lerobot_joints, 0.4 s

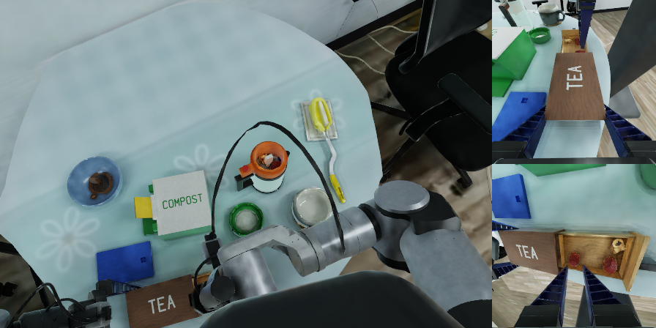R joints -58 -25 76 -116 -48 77 8, 180 73 42, 4 30 -95, 5 -95 -30, 30. L joints -41 82 -97 -90 1 -44 64, 195 238 21, 2 -82 -57, -100 -3 0, 92. Camera 148 7 867, 37 -9 -92, -23 -97 0
{"right_j1.pos": -58.3, "right_j2.pos": -24.5, "right_j3.pos": 76.3, "right_j4.pos": -116.5, "right_j5.pos": -47.5, "right_j6.pos": 77.4, "right_j7.pos": 8.0, "right_grip.pos": 29, "left_j1.pos": -41.3, "left_j2.pos": 81.9, "left_j3.pos": -97.4, "left_j4.pos": -89.6, "left_j5.pos": 1.3, "left_j6.pos": -44.4, "left_j7.pos": 63.5, "left_grip.pos": 89}

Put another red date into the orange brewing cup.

{"right_j1.pos": -57.9, "right_j2.pos": -23.9, "right_j3.pos": 76.8, "right_j4.pos": -115.0, "right_j5.pos": -46.9, "right_j6.pos": 76.6, "right_j7.pos": 7.7, "right_grip.pos": 29, "left_j1.pos": -41.3, "left_j2.pos": 81.9, "left_j3.pos": -97.4, "left_j4.pos": -89.6, "left_j5.pos": 1.3, "left_j6.pos": -44.4, "left_j7.pos": 63.5, "left_grip.pos": 76}
